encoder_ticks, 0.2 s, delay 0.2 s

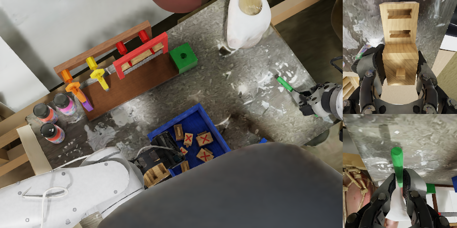R joints 36 -55 -108 -116 -149 -4 29, 295 -369 53, 39 16 -91, -36 93 1, 11. L joints 6 -60 18 -118 21 12 -67, 249 60 108, 2 -8 -100, -98 -18 0, 45. Camera 181 7 1022, 19 -8 -98, -38 -92 0
2456,1425,816,725,351,2002,2374,11,2116,1371,2252,710,2288,2182,1284,45

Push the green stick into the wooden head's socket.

2470,1395,783,730,271,2028,2392,0,2085,1268,2222,818,2260,2075,1261,0
